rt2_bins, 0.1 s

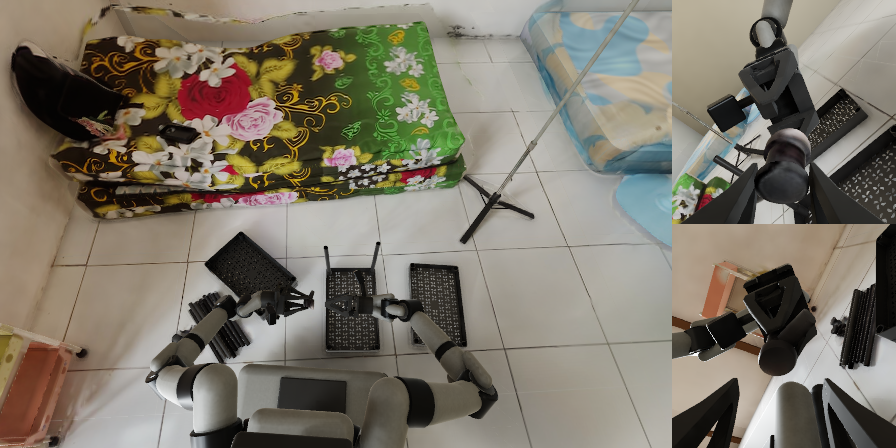R 368 -31 283, 0 100 -2, 41 -2 -91, 54. L 367 44 281, 0 -100 0, -69 0 -73, 32. Camera 43 -50 1379, 49 1 -87, 6 -100 2

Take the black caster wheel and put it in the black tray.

0 128 135 128 127 128 128 101 128 125 127 128 128 128 254
